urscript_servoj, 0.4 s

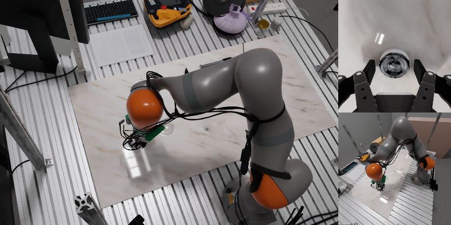R joints 11 49 46 -97 -44 54 -128, 391 361 13, 0 0 -100, -41 91 -1, 68. Camera -64 549 1348, 38 -24 -90, -33 -94 11
servoj([0.1903, 0.8552, 0.8022, -1.6871, -0.7700, 0.9453, -2.2407])
rq_move(58)

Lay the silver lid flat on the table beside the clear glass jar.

servoj([0.1764, 0.8225, 0.8265, -1.6825, -0.7426, 0.9785, -2.2578])
rq_move(60)
